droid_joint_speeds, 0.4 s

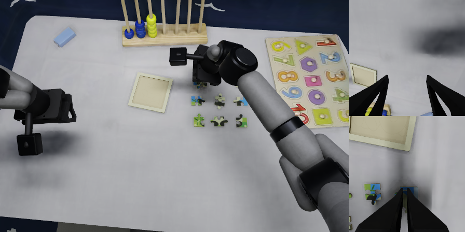R joints -28 10 -33 -78 -38 32 -77, 537 -18 28, 0 34 -94, 100 -4 -1, 6. L joints -36 70 -34 -97 -63 -75 -33, 381 311 124, -1 -17 -98, 0 98 -17, 60. Camera 163 34 777, 33 1 -94, 1 -100 -1

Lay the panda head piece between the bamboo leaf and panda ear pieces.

[0.03, 0.18, 0.09, 0.01, 0.05, -0.25, 0.00, 0.99, 0.00, 0.00, 0.00, 0.00, 0.00, 0.00, 0.00, 0.34]
